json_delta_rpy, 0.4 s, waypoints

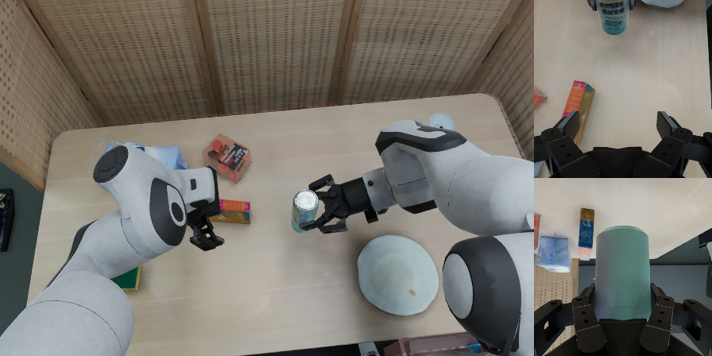R 435 -72 173, -7 93 -35, -100 -7 0, 54. L 415 124 223, 2 -39 -92, -100 -4 0, 85. Camera 76 34 1079, 45 -3 -89, -11 -99 -2

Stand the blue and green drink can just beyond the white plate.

{"right": {"position": {"x": 32.3, "y": -133.0, "z": -29.5}, "rotation": {"roll": 0.4, "pitch": -0.1, "yaw": 0.5}, "grip": 0.16}, "left": {"position": {"x": -14.7, "y": 139.2, "z": -55.0}, "rotation": {"roll": 3.2, "pitch": -0.1, "yaw": -3.7}, "grip": 0.99}}
